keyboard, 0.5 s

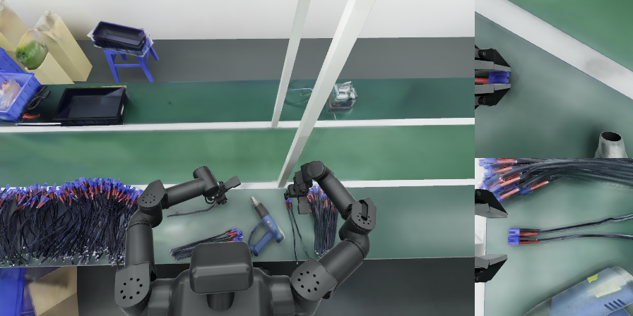R 292 1170 398, -1 100 0, -100 -1 -4, 50. L -72 1247 412, 15 99 9, 49 0 -87, 17. Camera 1274, 1 88 47, 100 -1 0

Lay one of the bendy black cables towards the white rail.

L> f5 x15
